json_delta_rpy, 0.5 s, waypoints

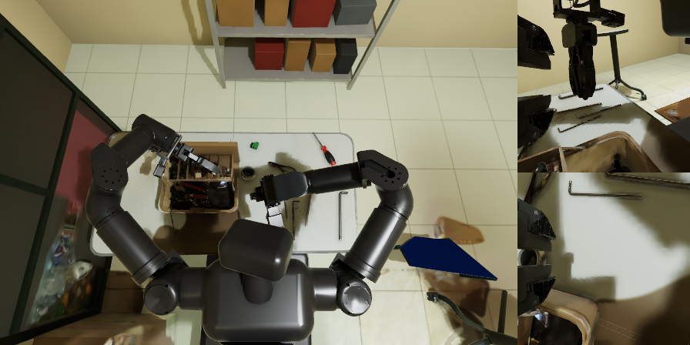R 322 -7 165, 16 14 -98, -26 96 9, 16. L 390 163 265, -39 -85 -37, 25 28 -92, 30. Camera 70 6 1223, 32 -1 -95, 1 -100 1

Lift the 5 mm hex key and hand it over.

{"right": {"position": {"x": -6.0, "y": -47.6, "z": -35.2}, "rotation": {"roll": -2.9, "pitch": 3.7, "yaw": -3.2}, "grip": 0.27}, "left": {"position": {"x": 0.2, "y": 0.1, "z": 0.1}}}
